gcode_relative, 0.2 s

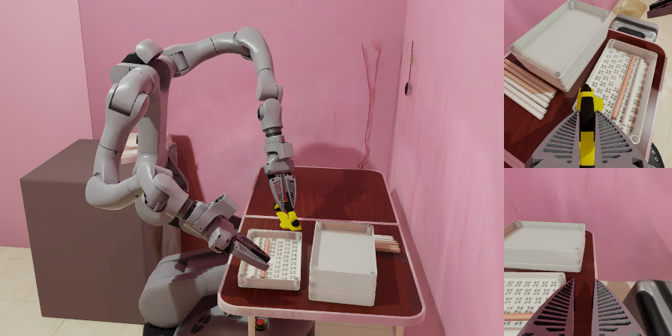R 435 -524 125, 82 1 -58, 0 -100 -1, 31. L 482 -147 123, 22 -46 -86, -90 -43 0, 25. Camera 530 -1766 849, -10 93 -34, 99 10 0

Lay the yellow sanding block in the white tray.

T1 G91 G1 X0.0 Y0.0 Z0.0 A0.0 B0.0 C0.0 S32.0
T2 G91 G1 X1.2 Y-36.8 Z0.5 A0.3 B0.0 C-9.4 S0.0
